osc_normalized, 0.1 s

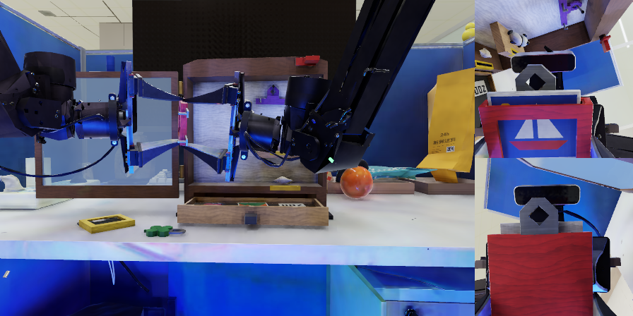R 440 60 163, 13 98 13, 27 9 -96, 65. L 452 79 168, 36 -93 2, -27 -9 96, 65. Camera -39 -17 124, 100 0 -3, 0 -100 0

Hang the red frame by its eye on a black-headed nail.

[-0.005, 0.000, 0.005, 0.000, 0.000, 0.000, -0.73, 0.000, 0.000, 0.000, 0.000, 0.000, 0.000, 0.43]
